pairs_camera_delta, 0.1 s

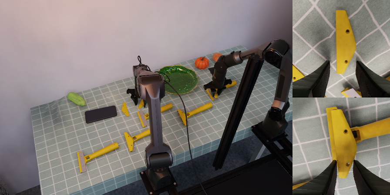R 368 -23 1391, 6 63 78, 97 -22 10, 24. L -28 32 1370, 0 71 70, 95 23 -22, 39. Camera 1016, 0 -70 -71

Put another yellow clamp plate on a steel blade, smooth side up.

R: position x=-8 y=+8 z=+13 rotation rx=+0.1 ry=+0.4 rz=+1.0 grip=-4 | L: position x=+1 y=+6 z=+6 rotation rx=+0.5 ry=+0.0 rz=-0.5 grip=+1
